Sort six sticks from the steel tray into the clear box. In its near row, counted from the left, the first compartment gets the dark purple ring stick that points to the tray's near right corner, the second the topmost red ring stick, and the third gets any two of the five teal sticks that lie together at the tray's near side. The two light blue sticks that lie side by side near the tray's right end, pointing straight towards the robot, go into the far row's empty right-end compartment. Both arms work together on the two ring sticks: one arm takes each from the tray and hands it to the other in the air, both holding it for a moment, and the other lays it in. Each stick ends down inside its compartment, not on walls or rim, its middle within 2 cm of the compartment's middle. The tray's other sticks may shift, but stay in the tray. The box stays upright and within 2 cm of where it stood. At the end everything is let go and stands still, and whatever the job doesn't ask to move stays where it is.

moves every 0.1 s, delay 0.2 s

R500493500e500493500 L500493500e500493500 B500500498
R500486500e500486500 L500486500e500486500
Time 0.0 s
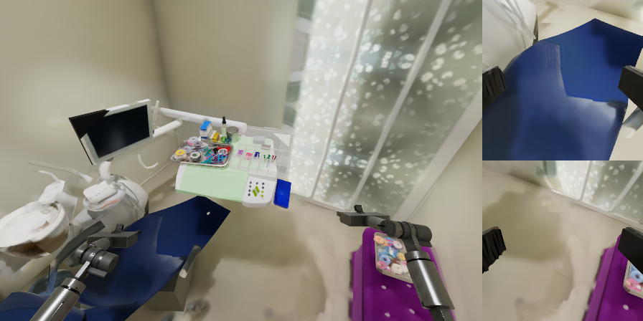C537 R630710411501567574600500499096e634672274 L363724395498568573600502501096e364674258 E500537

R500482500e500482500 L500482500e500482500
R500482500e500482500 L500482500e500482500
R500482500e500482500 L500482500e500482500
R500482500e500483500 L500482500e500483500
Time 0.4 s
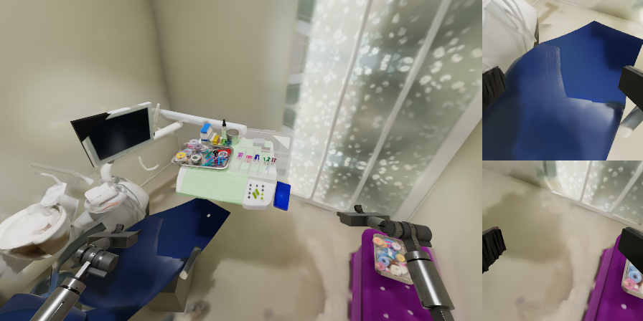C537 R628706412501567574600500499096e632669276 L362720398498568573600502500096e361671261 E500537

R500482500e500483500 L500482500e500483500
R500483500e500482500 L500483500e500482500
R500482500e500482500 L499483500e500482500
R500482500e500482500 L499482500e500482500
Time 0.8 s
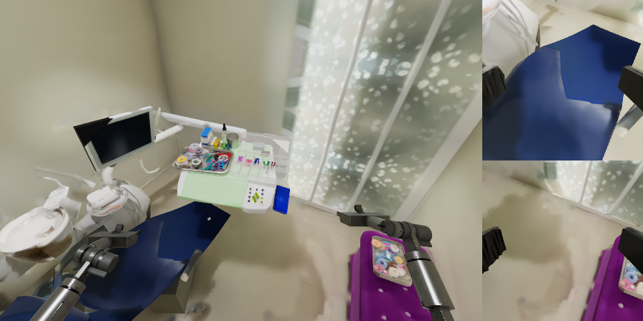C537 R630704412502567574600500497096e631667275 L363718402499568574600502499096e361669265 E500537

R500482501e500482500 L500482500e500482500
R500482500e500482500 L500482500e500482500
R500482500e500483500 L500482500e500483500
R500483500e500483500 L500482500e500483500
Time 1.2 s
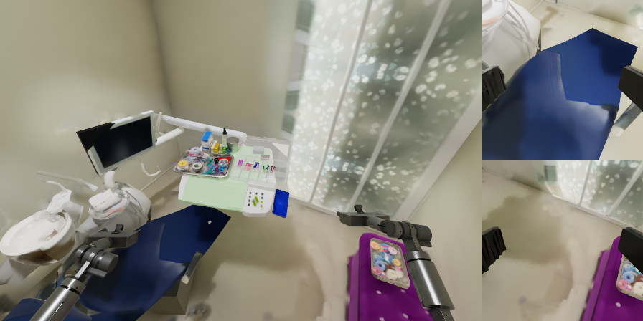C537 R626704416500567574600500500096e631666279 L360718399497568573600502501096e361669262 E500537

R500483500e500482500 L500483500e500482500
R500482500e500482500 L500483500e500482500
R500482500e500482500 L500482500e500482500
R500482500e500482500 L500482500e500482500
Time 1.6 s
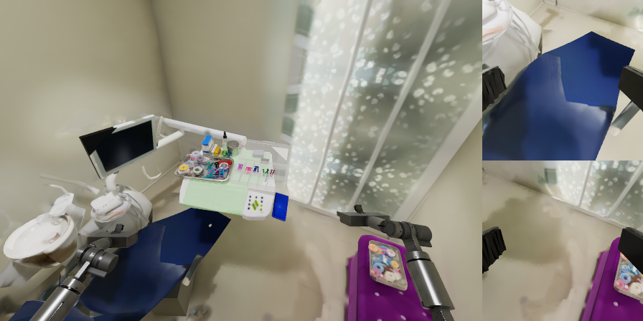C538 R633707413500567574600500500096e638669277 L366721397498568573600502501096e367672260 E500537

R500482500e500482500 L500482500e500482500
R500483500e500483500 L500482500e500483500
R500482500e500483500 L500482500e500483500
R500482500e500482500 L500483500e500482500
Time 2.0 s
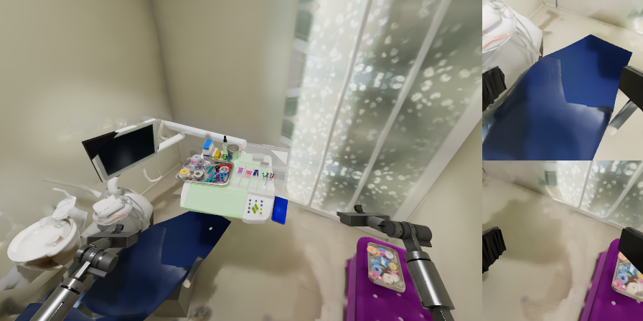C538 R629706416500567574600500500096e635668279 L363719397497568573600502502096e365670260 E500537

R500482501e500482500 L500483500e500482500
R500484500e500484500 L500483500e500484500
R500491500e500491500 L500490500e500491500
R500497500e500497500 L500497500e500497500
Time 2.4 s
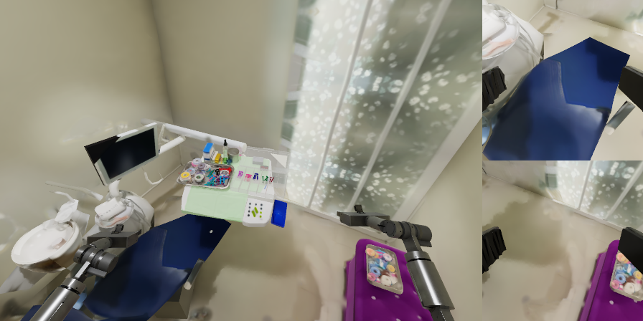C538 R632710417501567574600500499096e636673280 L365724401498568573600502501096e366676264 E500537

Re500499500 Le500499500
Re500499500 Le500499500
Re500499500 Le500499500
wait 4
R494496497498501500460 L510495496498497499460
R489493493497502501460 L520491492495495497460
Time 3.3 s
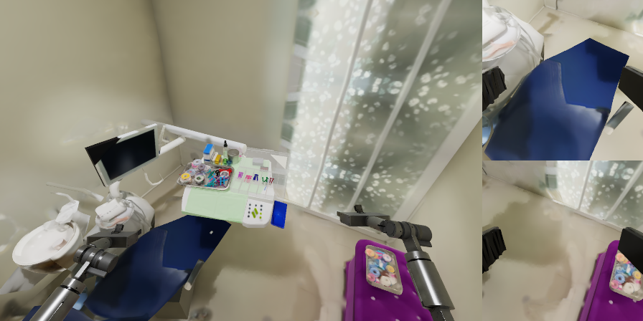C538 R632708415501567574600500499096e634670279 L365722401498568573600502501096e367673264 E500537

R479487488495502501460 L535484488492491494460
R473484484493503501460 L546479483490488493460
R466479481491505502470 L555475481488487491471
R461476477490505503484 L558474480487486491485
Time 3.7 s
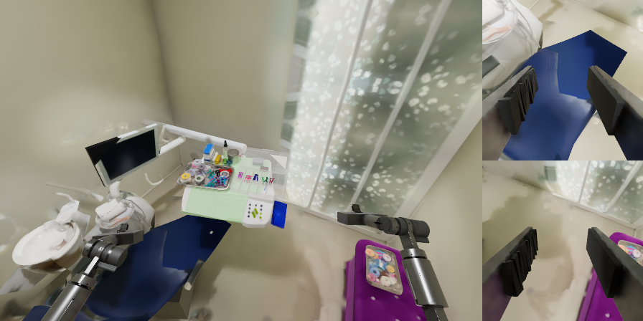C538 R626704411503572569600500495034e629670280 L376717395494575565599498511034e378673266 E500537

R459474477490505503494 L559472480488486491495
R459475477490505502500 L559472480488486491500
R458474478490505502500 L558473480487486491500
R459475477490505502500 L558473480487486491500e537481526
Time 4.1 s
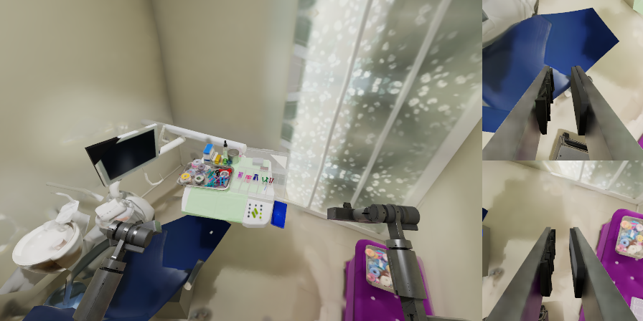C538 R610695400506582556599502487012e614668286 L400707385492588547594490534014e402669275 E500537

R459474477490505503500 L558473480488486491500e530481526
R458474477489505503500 L557473480488486492500
R458474477490505502500 L558473479487486492500
R459475477490505502500 L558473479487486491500e531474521
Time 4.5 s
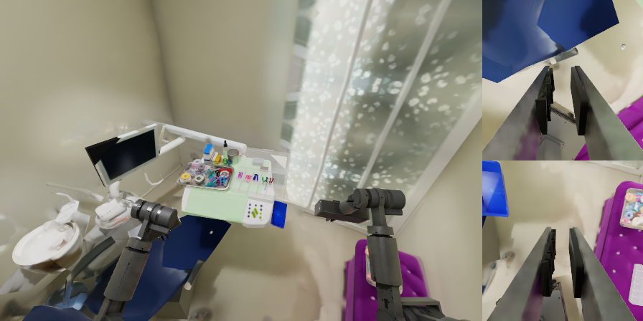C538 R593685390507591541598503478011e598662294 L424696375496596527582488556014e420661285 E500537

R459475477489504503500 L558473479487486491500e525476520
R459474477490504503500 L556473479487486492500
R464478480491504502500 L554474480488487492500
R469481483492504501500 L551475482489488493500
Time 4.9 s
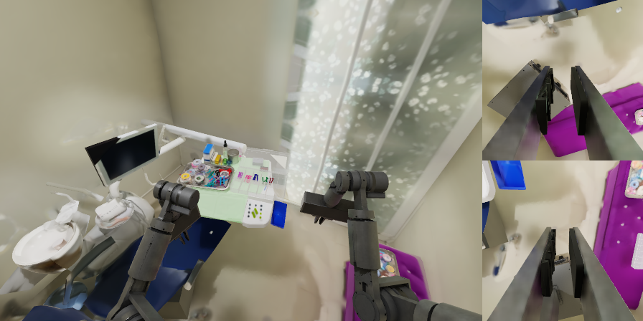C538 R575675379506597525595502470011e583653301 L449685365505600506566492575014e434650293 E500537

R477485487494503501500 L537482487492491495500
R483489491496501501500 L525487491494494496500
R492495496e501497505 L512493495497497498500
R498499500e505501504 L502498500
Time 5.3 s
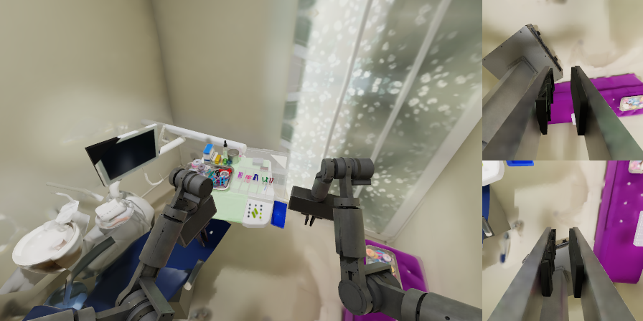C538 R564668372505599514594500465011e575646305 L468676358514599492552499585014e438644298 E500537

hold
hold
hold
E475603
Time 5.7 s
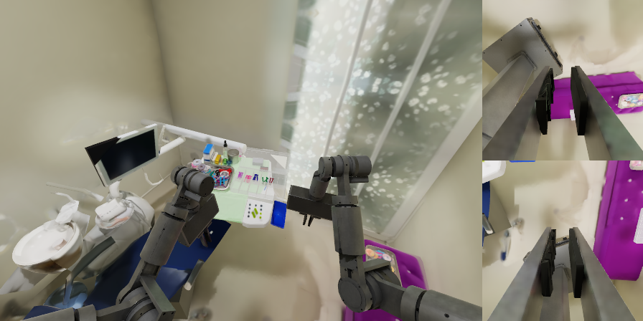C538 R563667372505599513594500465011e575645306 L470675357515598491551500586014e438643299 E499542

E475603
E490560
E499514
hold
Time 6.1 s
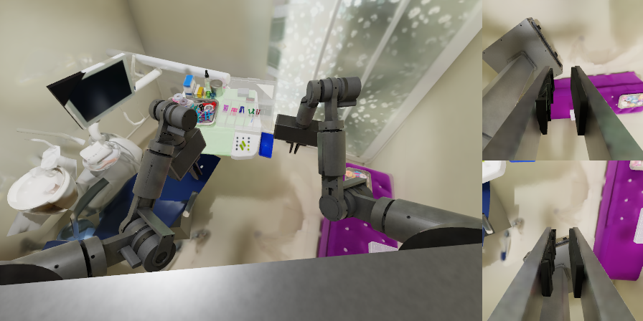C555 R545664371504599513596500474011e564643306 L455673347516598493543500590014e429640287 E495556

hold
B505499503
B510499505
B515499507
B519498507
B521498509
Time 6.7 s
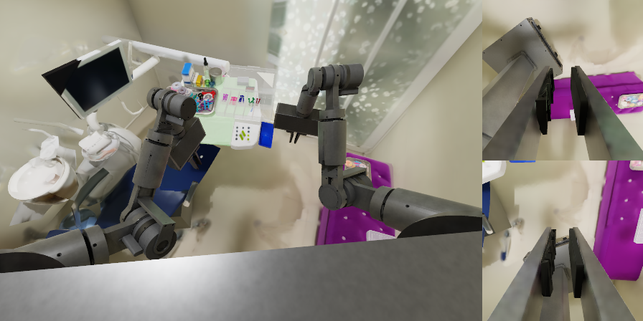C558 R545663372504599513597500474011e563642307 L454672348516598493543500590014e428640288 E495558

B521498510
B522498510
B522498510
B522497510
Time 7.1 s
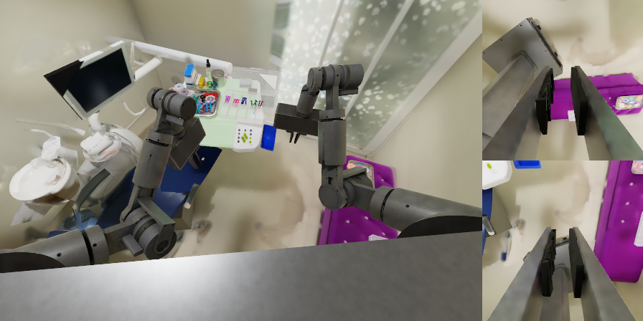C558 R548664373504599513597500475011e567642309 L457672349516598493542500591014e432640288 E495558

B522497510
B521497510
B521497510
B521497510
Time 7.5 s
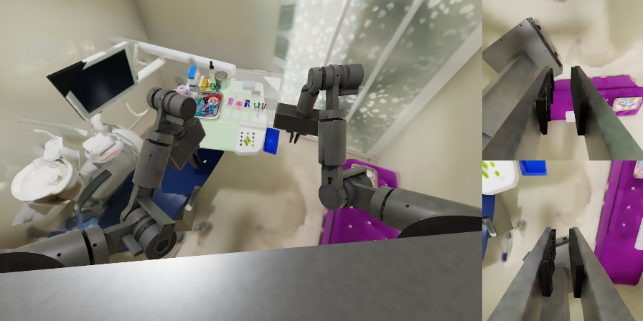C558 R547663375504599513597500474011e565641311 L456671352516598493543500590014e430639291 E495558

B521497510
B522497510
B522497510
B522497510
